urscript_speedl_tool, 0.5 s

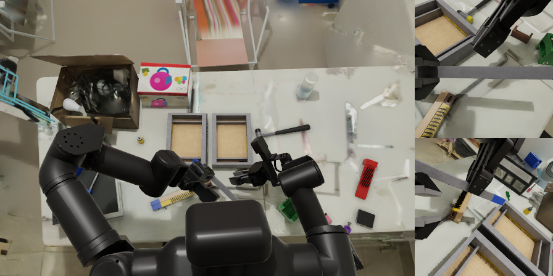R 85 1175 258, -78 62 -2, 45 59 67, 29. L -13 1167 266, 44 87 21, -59 46 -67, 16. Camera 1308, -1 94 33, 100 1 0

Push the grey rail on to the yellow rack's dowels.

speedl(in_tool([0.002, -0.006, -0.029, 0.09, 0.12, 0.70]), a=5) # right
rq_move(183) # right
speedl(in_tool([0.013, -0.064, 0.047, 0.08, 0.15, 0.70]), a=5) # left
rq_move(255) # left
